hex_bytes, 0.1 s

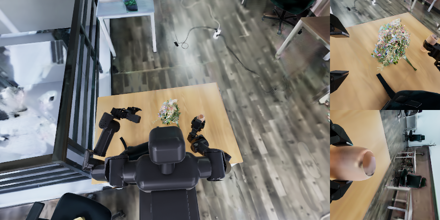R 285 1386 664, 44 29 85, 88 1 -47, 58. L -212 1183 610, 49 79 36, -31 55 -78, 59. Camera 1469, -1 88 48, 100 1 0

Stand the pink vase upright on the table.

7F17F880980B8197E8D9480080080080080080070B
